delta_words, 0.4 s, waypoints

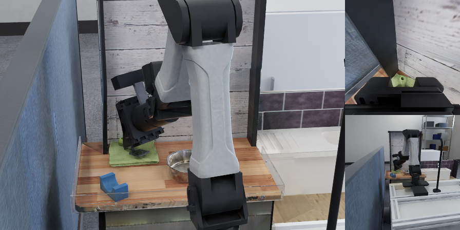R -96 562 1075, -55 52 66, 77 -1 64, 14. Camera 582, 0 41 91, 100 0 0

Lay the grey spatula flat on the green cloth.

R left 1 up 2 away 2 tipaway 0 close 14
